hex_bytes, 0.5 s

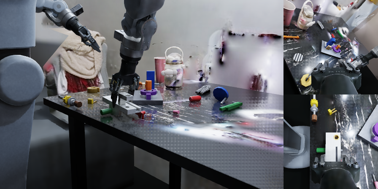R -73 265 1049, -21 94 27, 81 1 58, 54. L -192 100 1399, 70 59 -41, -1 -56 -83, 33. Camera 304, 0 22 98, 100 0 0

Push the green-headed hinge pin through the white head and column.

9288876A079881F8BBDE18177ECA38806802800AE4
